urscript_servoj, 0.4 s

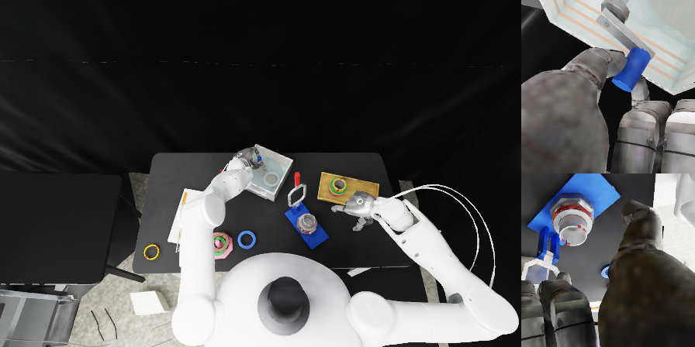R joints 76 -90 15 118 -123 18 31, 345 -272 238, 0 0 -100, -74 -67 0, 84, tips -53 -54 197, -49 -151 196, -18 -80 94, 2 -80 88, 23 -81 82. L joints 99 -5 -58 47 -9 -21 -6, 662 62 127, 23 -50 -84, 90 44 -1, 15, tips -37 88 191, -38 112 193, -17 77 97, 3 78 91, 24 78 85. Camera 8 50 1295, 45 1 -90, 0 -100 -1
servoj([1.3209, -1.5734, 0.2573, 2.0659, -2.1456, 0.3057, 0.5491]) # right
rq_move(27) # right
set_thumb([-0.053, -0.054, 0.197]) # right
set_index([-0.049, -0.151, 0.196]) # right
set_middle([-0.018, -0.080, 0.094]) # right
set_ring([0.002, -0.080, 0.088]) # right
set_little([0.023, -0.081, 0.082]) # right
servoj([1.7226, -0.0893, -1.0072, 0.8133, -0.1590, -0.3614, -0.1060]) # left
rq_move(214) # left
set_thumb([-0.037, 0.088, 0.191]) # left
set_index([-0.038, 0.112, 0.193]) # left
set_middle([-0.017, 0.077, 0.097]) # left
set_ring([0.003, 0.078, 0.091]) # left
set_little([0.024, 0.078, 0.085]) # left

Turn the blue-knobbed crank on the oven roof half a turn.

rq_move(21) # right
set_thumb([-0.052, -0.055, 0.197]) # right
servoj([1.6860, -0.0430, -1.0023, 0.7190, -0.1501, -0.3297, -0.1339]) # left
rq_move(222) # left
set_thumb([-0.037, 0.087, 0.191]) # left
